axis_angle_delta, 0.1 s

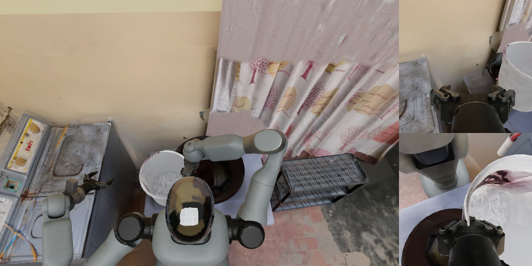R 287 38 382, -13 14 -98, 33 94 9, 5. L 294 467 447, 74 -30 -60, -36 -93 1, 102. Camera -176 -17 1560, 56 0 -83, 2 -100 2

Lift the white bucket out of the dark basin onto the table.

right position: -0.5 3.2 -0.7; rotation: 0.34 -0.13 0.93 4.3; gripper: 0.0
